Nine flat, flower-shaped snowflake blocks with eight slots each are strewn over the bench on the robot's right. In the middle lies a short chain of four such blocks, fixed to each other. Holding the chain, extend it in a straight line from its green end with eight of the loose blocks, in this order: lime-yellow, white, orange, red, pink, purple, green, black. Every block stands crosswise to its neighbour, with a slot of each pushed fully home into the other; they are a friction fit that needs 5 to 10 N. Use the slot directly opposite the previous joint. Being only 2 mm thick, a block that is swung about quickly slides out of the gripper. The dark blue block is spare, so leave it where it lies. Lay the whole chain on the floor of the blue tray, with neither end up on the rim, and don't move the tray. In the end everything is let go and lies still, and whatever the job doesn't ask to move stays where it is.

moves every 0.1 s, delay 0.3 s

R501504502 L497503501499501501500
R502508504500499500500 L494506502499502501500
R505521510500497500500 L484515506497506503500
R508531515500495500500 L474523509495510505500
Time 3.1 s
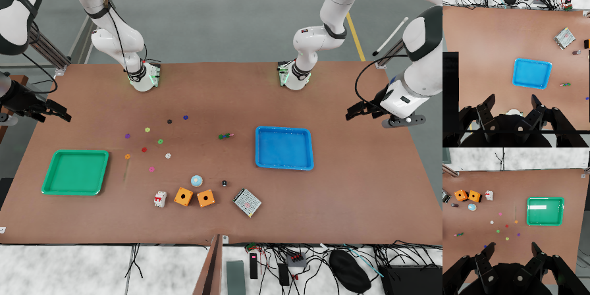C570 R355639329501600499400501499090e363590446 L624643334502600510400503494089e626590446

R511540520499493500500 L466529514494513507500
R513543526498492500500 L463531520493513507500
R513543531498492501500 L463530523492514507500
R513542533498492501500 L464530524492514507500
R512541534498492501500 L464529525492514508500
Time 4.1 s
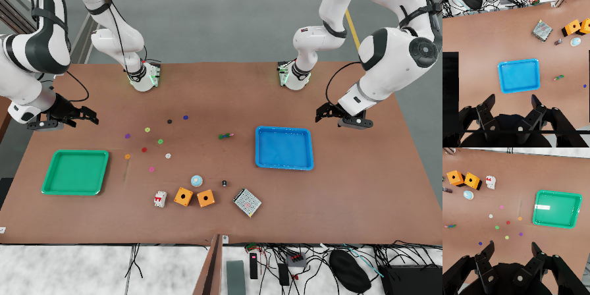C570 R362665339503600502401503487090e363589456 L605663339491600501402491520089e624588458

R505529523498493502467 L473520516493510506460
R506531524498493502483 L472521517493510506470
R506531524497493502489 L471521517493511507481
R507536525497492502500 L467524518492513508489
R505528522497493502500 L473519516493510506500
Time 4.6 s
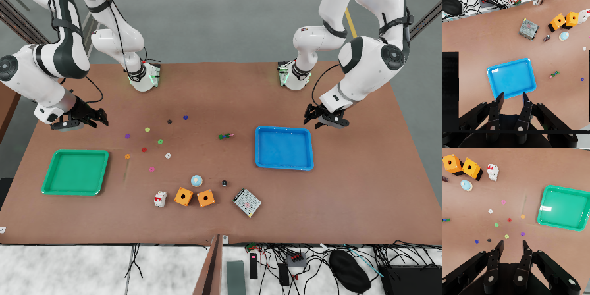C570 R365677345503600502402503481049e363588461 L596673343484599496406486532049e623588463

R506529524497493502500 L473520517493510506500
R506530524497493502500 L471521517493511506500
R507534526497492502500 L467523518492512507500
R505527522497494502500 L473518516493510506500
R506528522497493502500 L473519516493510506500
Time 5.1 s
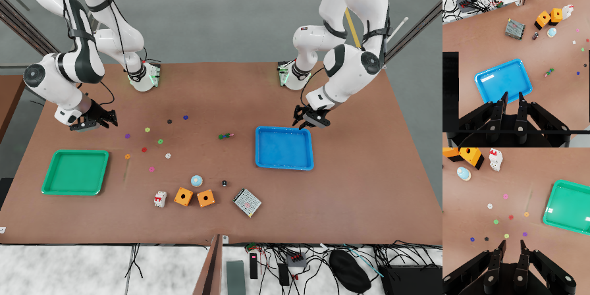C570 R369692352502600502403503474039e363588464 L585684347476597493413482546029e623588466

R506529522497493502500 L471520515493511506500
R508534524497492502500 L468524516492512507500
R506526521498493502500 L474519513494510506500
R506528521498493501500 L473522512494510506500
R506530520498493501500 L470525510494511506500
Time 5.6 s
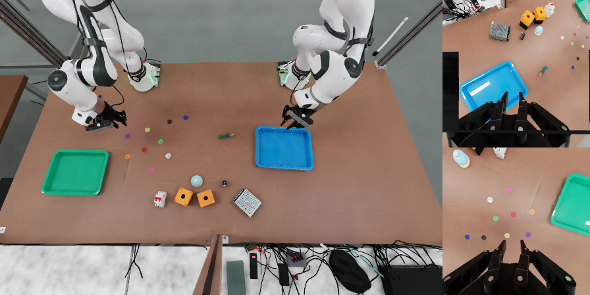C570 R372705358502600502405502468039e364588465 L574693351468594490422479559029e624588466

R507536521497492501500 L466529510493512507500
R506530518498493501500 L472526508494510505500
R508533518498493501500 L472527508494510505500
R508535517498493501500 L471528508494510506500
R510540518499492501500 L467530509493512507500
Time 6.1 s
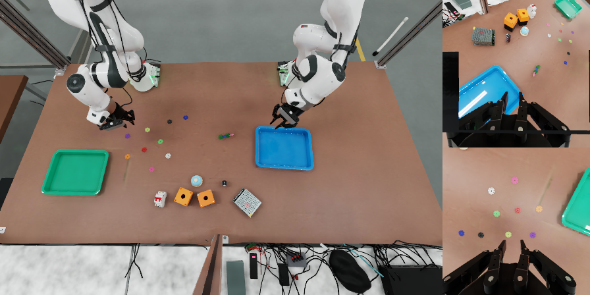C570 R375717365501600502408502461039e364588464 L564702357459590489433478571029e623588464

R508533515499494501500 L474525507495509505500
R507535514499494501500 L474527507495510504500
R506537512499495500500 L472528506494510505500
R506542513499494500500 L467530507493512506500
R505534510500495500500 L472524503494509504500
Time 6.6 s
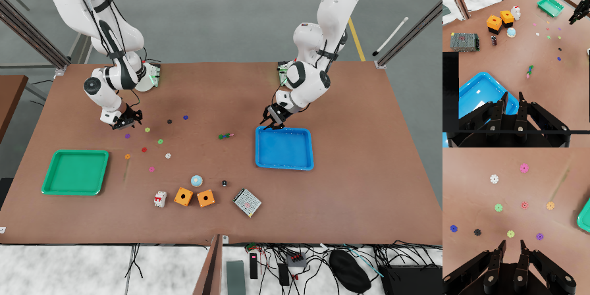C570 R378729372500600501411501455039e365588460 L553712361451586489445478580029e620588457

R505532507500497500500 L470526503494510504500
R504529503 L467527502494510505500
R503529501 L463530505493512506500
R502523502 L470525503494509504500
R502518502 L469528502495508504500
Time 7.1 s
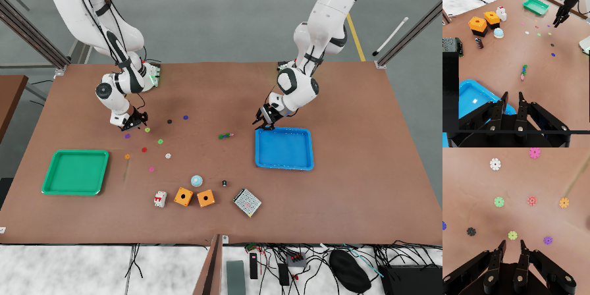C570 R380742375499600501413500451039e367590450 L544722365444582491457480588029e615590449

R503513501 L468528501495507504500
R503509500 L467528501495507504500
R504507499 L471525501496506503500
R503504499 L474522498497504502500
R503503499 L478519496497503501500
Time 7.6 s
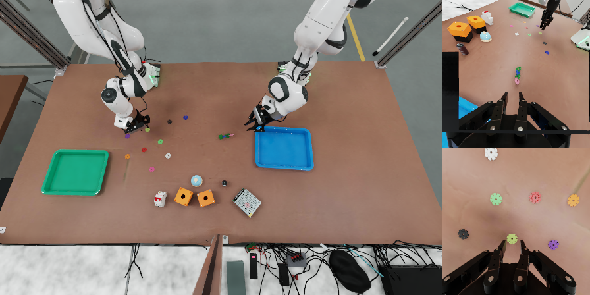C570 R380749376499600501413500451039e368592442 L534732368438578494470483594029e609594439

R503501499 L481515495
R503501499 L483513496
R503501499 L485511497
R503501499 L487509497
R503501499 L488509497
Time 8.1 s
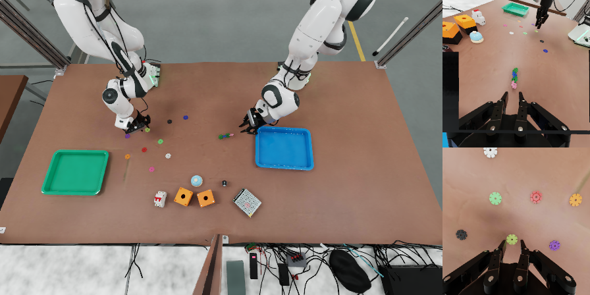C570 R380751376499600501413499450039e368592441 L527739369435576496475485596029e604599431

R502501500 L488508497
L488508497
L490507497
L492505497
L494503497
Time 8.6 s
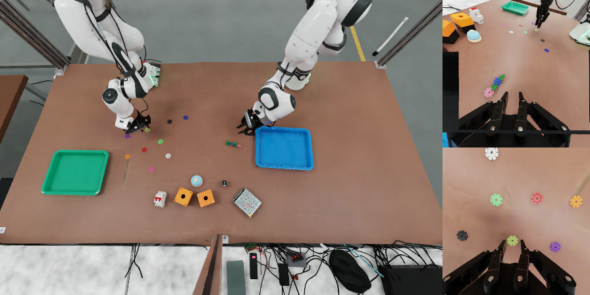C570 R380751376500600500413500450039e369592440 L524742369435576496476485596029e601601429

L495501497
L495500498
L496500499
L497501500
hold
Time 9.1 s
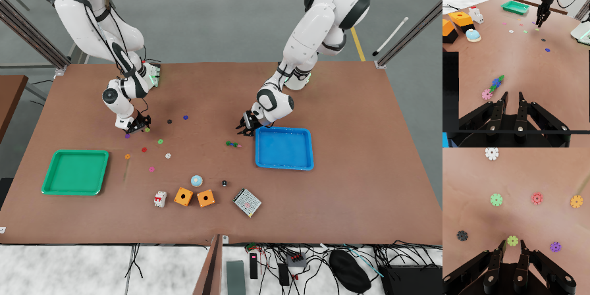C570 R380751376500600500413500450039e369592440 L523744368435576495476485596029e600602427

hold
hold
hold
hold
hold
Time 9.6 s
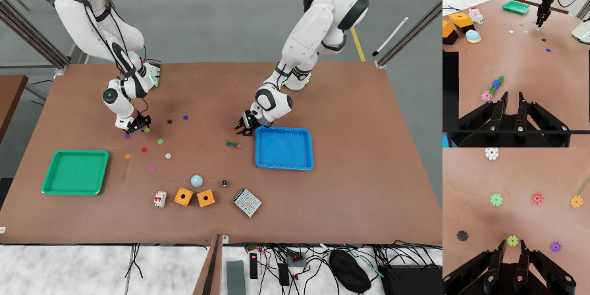C570 R380751376500600500413500450039e369592440 L522744368436576494475486596029e600602427

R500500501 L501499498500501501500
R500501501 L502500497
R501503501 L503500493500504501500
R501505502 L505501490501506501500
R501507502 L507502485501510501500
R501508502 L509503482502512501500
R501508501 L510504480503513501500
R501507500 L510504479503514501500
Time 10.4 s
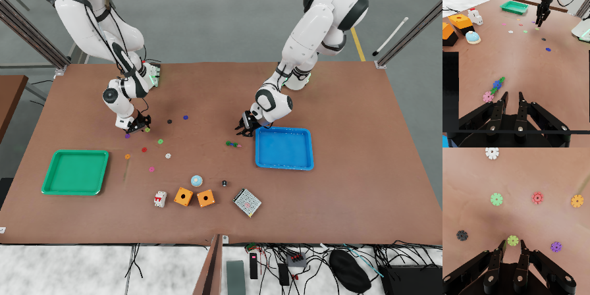C570 R380751376500600500413500450039e369592440 L522744367436576495478488597029e600603426

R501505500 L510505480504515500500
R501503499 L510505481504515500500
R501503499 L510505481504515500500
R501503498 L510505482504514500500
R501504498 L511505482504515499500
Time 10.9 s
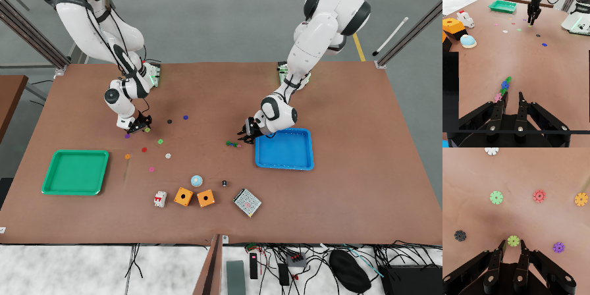C570 R381753377500600500413500450039e369593438 L525745358435576505495489599029e601606421

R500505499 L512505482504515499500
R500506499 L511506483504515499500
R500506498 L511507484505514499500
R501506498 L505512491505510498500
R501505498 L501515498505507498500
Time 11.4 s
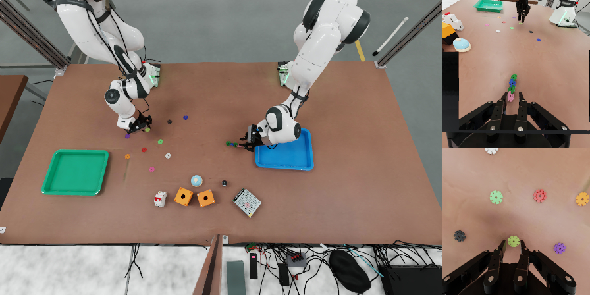C570 R381754377500600500413500450039e369593437 L528746350437576516513490599029e601610415

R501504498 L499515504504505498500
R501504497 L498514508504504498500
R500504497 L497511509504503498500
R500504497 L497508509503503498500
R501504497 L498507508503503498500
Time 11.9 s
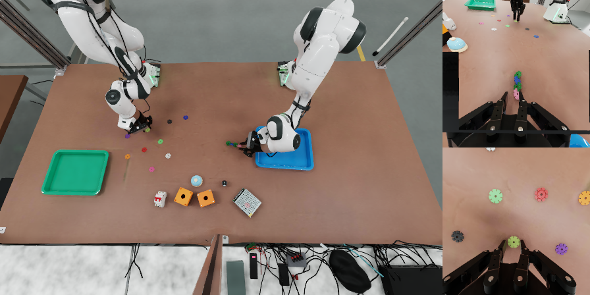C570 R381756377500600500413500450038e370594436 L527750346438575522522489597029e601616409

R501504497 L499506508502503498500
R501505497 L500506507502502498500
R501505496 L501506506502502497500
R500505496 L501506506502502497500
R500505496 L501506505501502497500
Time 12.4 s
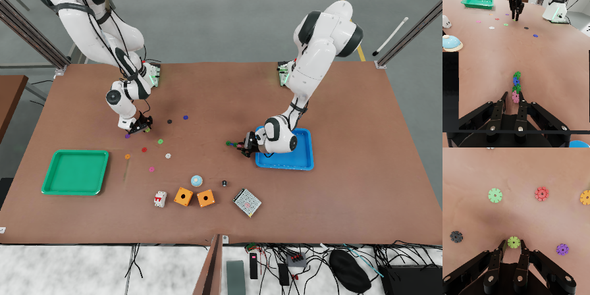C570 R381756378500600500413500450038e370594435 L525752347438575524523488597029e600618408

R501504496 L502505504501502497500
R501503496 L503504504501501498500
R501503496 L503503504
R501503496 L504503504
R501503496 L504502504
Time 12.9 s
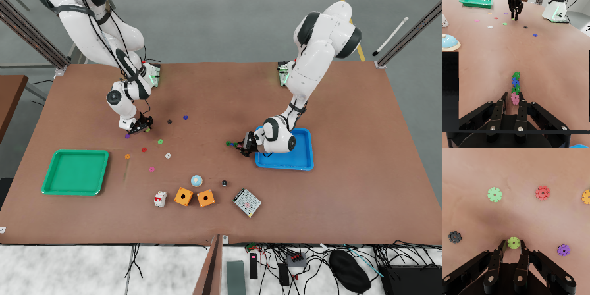C570 R381757378500600500413500450039e370595434 L524753348439575525524487596029e599619408

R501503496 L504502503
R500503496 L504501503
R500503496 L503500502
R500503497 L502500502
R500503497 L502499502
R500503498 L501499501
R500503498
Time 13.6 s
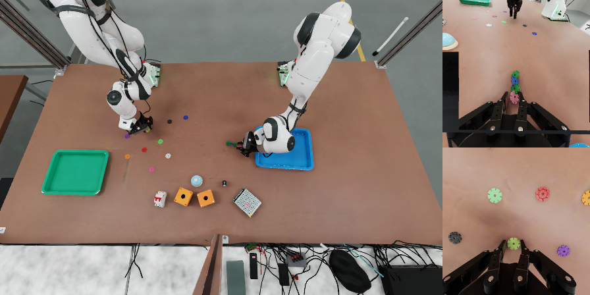C570 R381757377500600500413500450039e370595434 L525754349440576525525487596029e599619408

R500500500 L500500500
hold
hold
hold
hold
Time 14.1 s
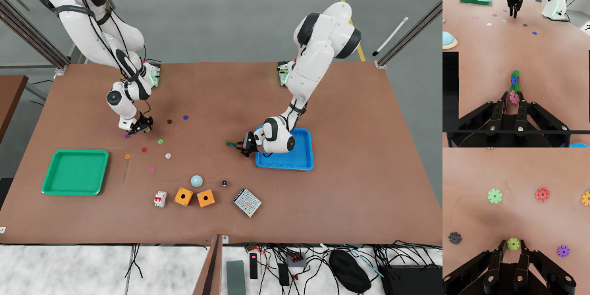C570 R381757377500600500413500450039e370595434 L525754349440576526524486596029e599619407

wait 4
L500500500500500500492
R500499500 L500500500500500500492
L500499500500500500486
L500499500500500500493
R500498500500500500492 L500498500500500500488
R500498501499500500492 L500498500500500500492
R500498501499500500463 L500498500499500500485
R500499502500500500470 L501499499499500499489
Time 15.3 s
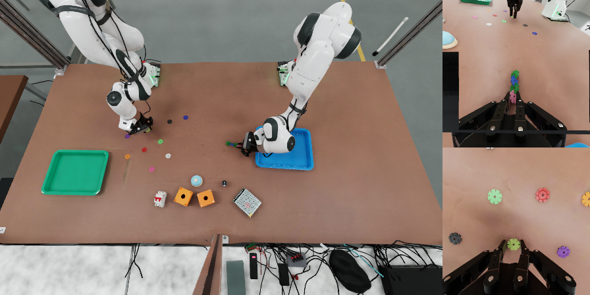C570 R381757377500600500413500450038e370595433 L525754349440576526524486596016e599619407

R500498502500500500470 L501499499499500499491
R500498502500500500470 L501499499
R500495502 L501499499
R500493502 L501499499
R500486502 L501497499
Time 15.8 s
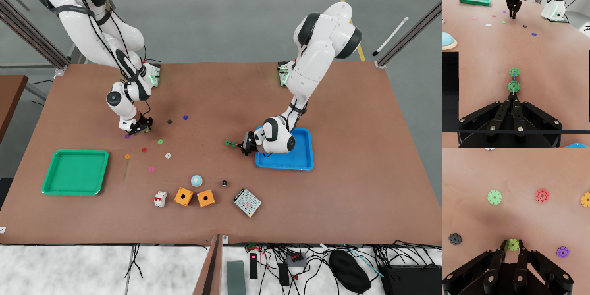C570 R381757376500600500413500450031e370595433 L525754349440575526525486596002e599619407

R500480502 L501495499
R500480501 L501495499
R500478500 L500490500
R499479500 L500484500
R499483500 L500482500
R498486501 L500481501
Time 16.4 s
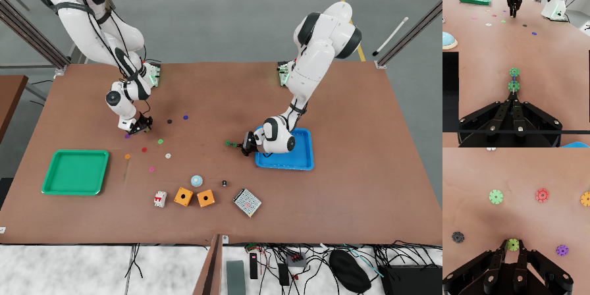C570 R381755377500600501413501450031e370594435 L525754349440576526524486596002e599619408

R498489502 L500482503
R498491502 L501485506
R497491502 L501486507
R497491502 L502487509
R497491502 L502489509
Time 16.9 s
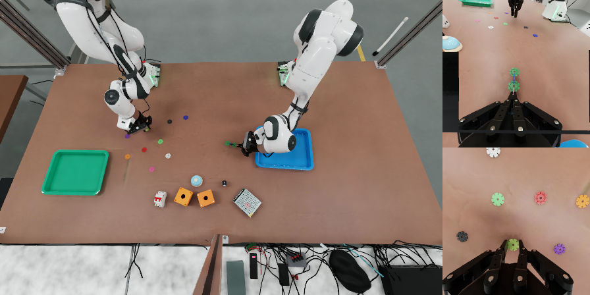C570 R382753376500600501413501450031e369593438 L524750347441577525524487596002e600617409

R498493503 L502491509
R498495503 L501492509
R499498502 L501493509
L501493509
R500502500 L501493508
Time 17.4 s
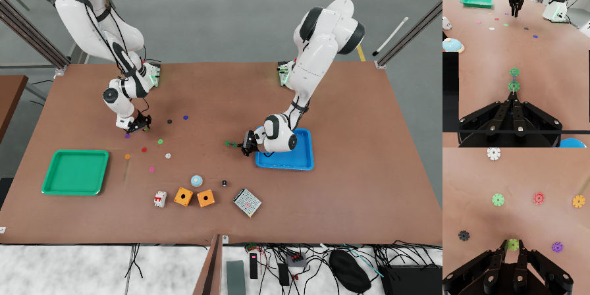C570 R381751376500600500413501450031e369592440 L525748347441577524523488596002e600616410

R500503499 L501494505
R500502498 L501497503
R500502498
R500502498
R500502498 L500502498
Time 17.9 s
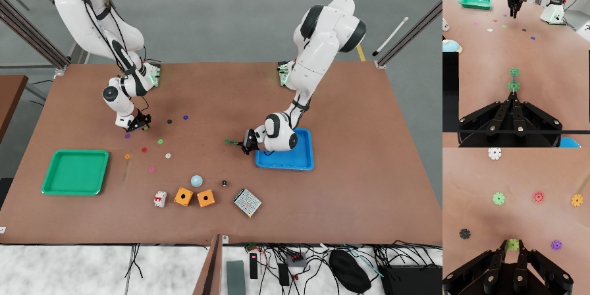C570 R381750377500600500413500450031e369591442 L525746349440576526524487596002e601615411

R500502498 L500502498
R500502498 L499502498
R501502498 L499501498
R501502498 L498501499
R501502498 L498501498
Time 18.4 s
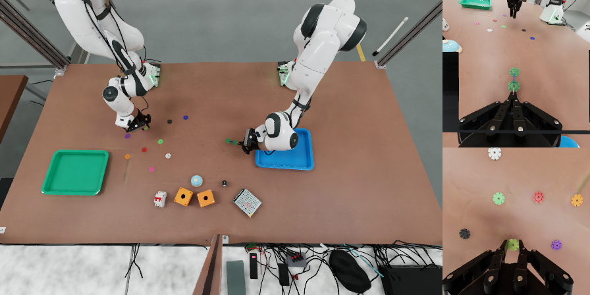C570 R381750377500600500413500450031e369591442 L525746349441576526524486596002e601614411

R500502498 L498501498
R500502498 L499501498
R500502498 L499501498
R500501498 L499501498
R500501498 L499501498
L498501498
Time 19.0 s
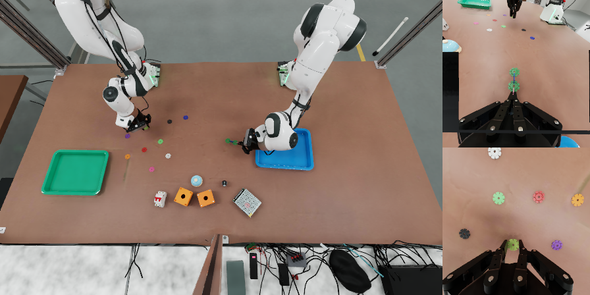C570 R381750377500600500413500450031e369592442 L525746349441576526524486596002e601614411

L498501498
L499501499
L499501499
L499502499
L499502499
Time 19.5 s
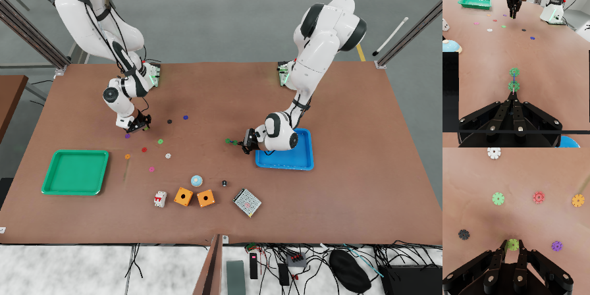C570 R381751377500600500413500450031e369592441 L525746349441576526524487596002e601614411

L497500500
L496497501
L491492504
L487487506
L480479509
L475472512501499500498
L470466516503497501498
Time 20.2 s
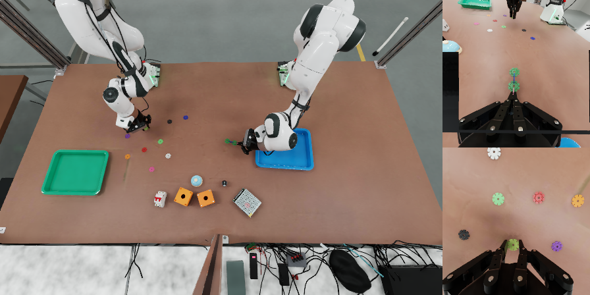C570 R381751377500600500413500450031e369592441 L524746349441576526525487596002e600614411

L467461519504496501498
L477468516504497501498
L481474514506495501498
L485480512508493502498
L487486510510491502498
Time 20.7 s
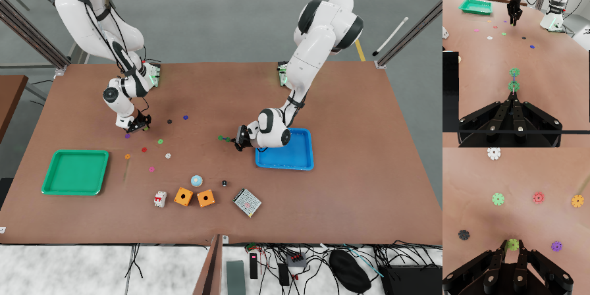C570 R381751377500600500413500450031e369592441 L514740352440575527523484596002e598613414

L487489509511491503498
L487491508511490503498
L486492507511490503498
L486494506512490503498
L486496506512490503498
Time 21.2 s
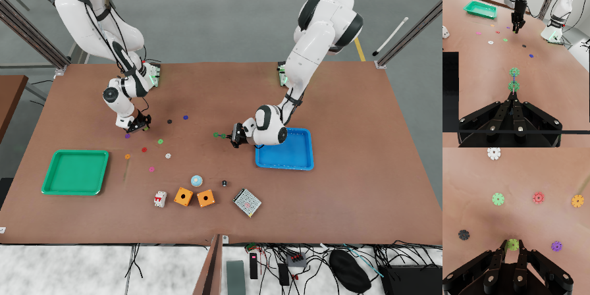C570 R381751377500600500413500450031e369592441 L508734356437572530515474595002e597612416

L485497505512490504498
L485498504512490504498
R503499499499498500490 L485497504512490504498
R505498498499496500490 L486497503512490504498
R514496495497491500490 L486496503512489504498
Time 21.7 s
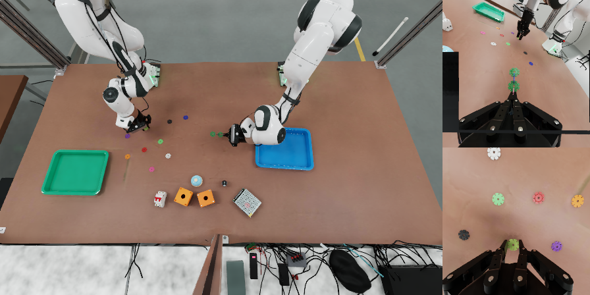C570 R381751377500600500413500450031e369592441 L503733358432566532505461592002e597612415

R522494492496485501490 L487496503512489504498
R532492488495479501490 L487495503513490504498
R538490485494475501490 L487495503513490504498
R541488481494472501490 L487495503513490504498
R542487479494471501490 L487496503512490504498
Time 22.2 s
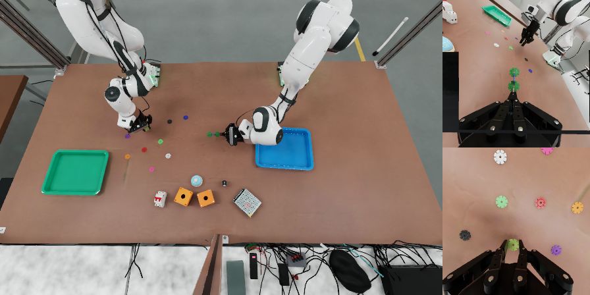C570 R383750375500600498416498446031e369592441 L499733360427560532497450586002e596614414

R542487478494471501490 L487496503512490503498
R542487478493471502490 L486496503512489503498
R542488478493471502490 L486495503513489504498
R542490478494471502490 L487495503512489504498
R542491478494471502490 L488496503512490504498
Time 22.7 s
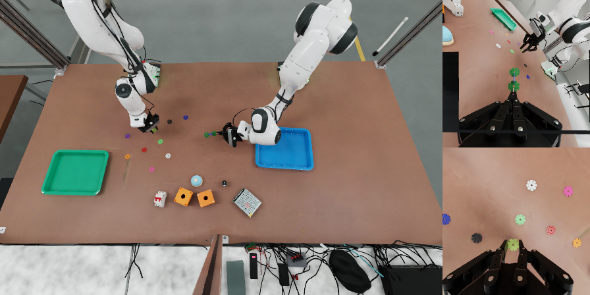C570 R398746370500599489440491421031e372592442 L494733362422553532488436576002e596616412

R543492477494471502490 L489497503512490503498
R543492476494472501490 L489497503513490503498
R544493476494471501490 L488496503513489503498
R544492476494471502490 L488496503513489503498
R544492477494471502490 L488496504512489503498
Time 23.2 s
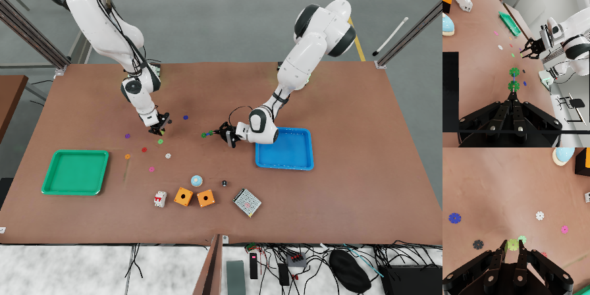C570 R412741364504598480471482406031e374592441 L489733364417546530482426565002e595617411

R545492477493472502490 L489497504512489503498
R545492477493471502490 L490497504512489503498
R545492477493471502490 L491498504512490502498
R545492477494471502490 L492499504512490502498
R546492476494471502490 L493499504511490502498
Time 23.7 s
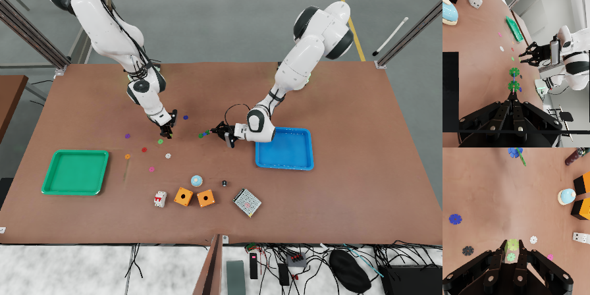C570 R425738358510596475501474403031e376594439 L484732365412540526478417552002e594619410

R546492475494472502490 L493499504511490502498
R543493476494473501490 L495499504509491501498
R538494477494476501490 L498499504507493500498
R531495480495480501490 L500499503505494499498
R527496484496484501490 L502499502504495499498
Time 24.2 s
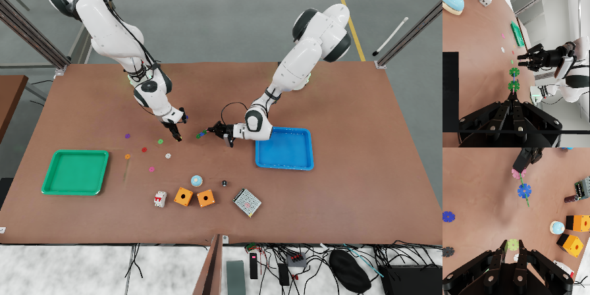C570 R441734352518594471537466414031e379596434 L479732366408533522476410536002e593620409

R525497488497487501490 L503500502503496499498
R522497491498489500490 L504500502502497499498
R520498493498491500490 L504500502502497499498
R517498494499493500490 L504500502502497499498
R515499496499495500490 L504500502501497499498
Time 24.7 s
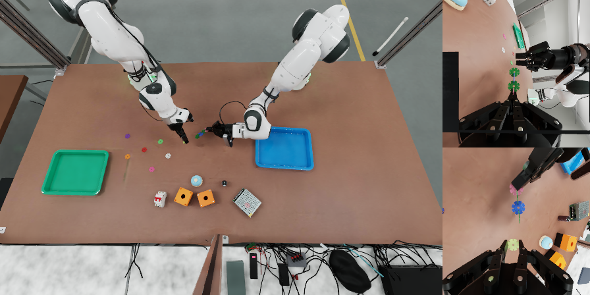C570 R450732348523593470555462425031e381598430 L478732367407531520476408530002e593621409

R514499498499496500490 L504500502
R514499499499497500490 L503500502
R514499500 L503499501
R512499499 L502498501
R510499498 L501498501
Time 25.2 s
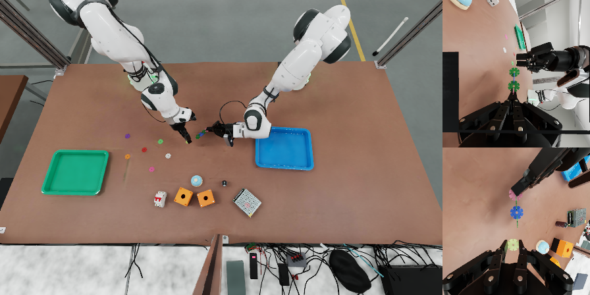C570 R454732348525592470559461429031e381599429 L478732367407531519475407528002e594621408

R509499496 L501497501
R508499496 L501497501
R508499496 L501497501
R507500496 L501498501
R505501497
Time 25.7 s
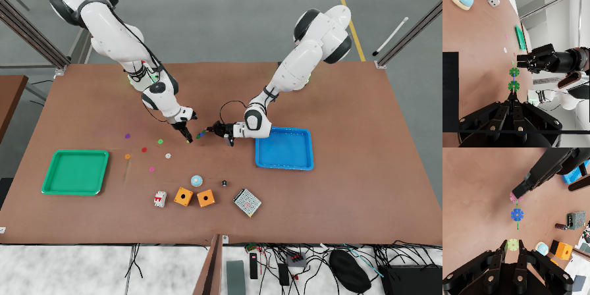C570 R455732349525592470560461430031e382599429 L478732367407531518474407528002e595621408

R502501498
hold
hold
R498500501
R498499501
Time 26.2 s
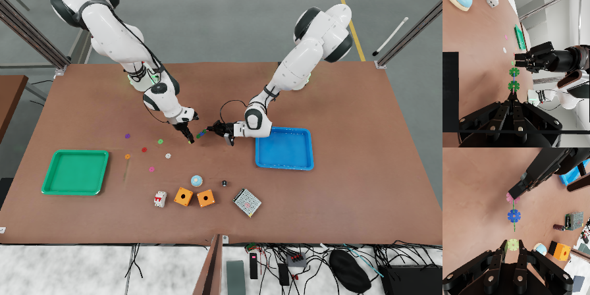C570 R458732347526592470560460430031e382599428 L479731367407532518474408529002e595620409

R498499501
R498499501
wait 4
R504498502e501499502
R512498506e504500502
R516497508e506500503
R513498507e505500503
R507499504
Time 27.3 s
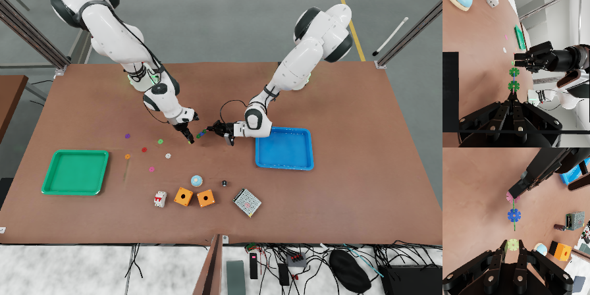C570 R458732348526592470560461430031e382599428 L479732367407532518474408529002e595620409

hold
R498500499
R498500499
hold
hold
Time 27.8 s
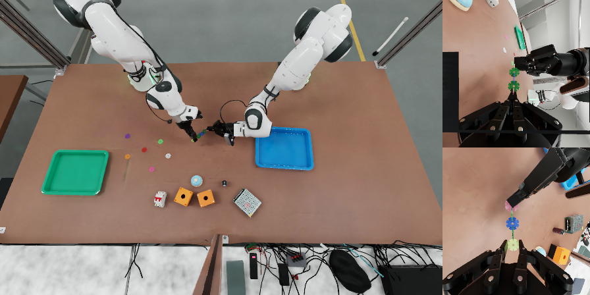C570 R462731350526592470560461430031e384600429 L479732367407532518474408529002e595620409

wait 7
R501500501
hold
R502501502
R503500502
R503500502
R503500502
